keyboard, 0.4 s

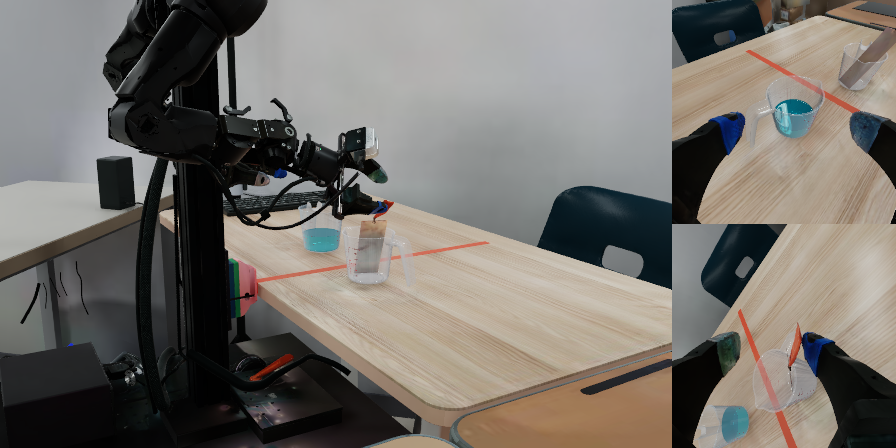R 76 214 1084, 84 44 32, -5 65 -76, 51. L -125 242 1404, 93 25 -28, -29 -1 -96, 91. Camera 387, 0 24 97, 100 0 0

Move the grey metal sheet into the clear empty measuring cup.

R> a40 r29 s15 z40
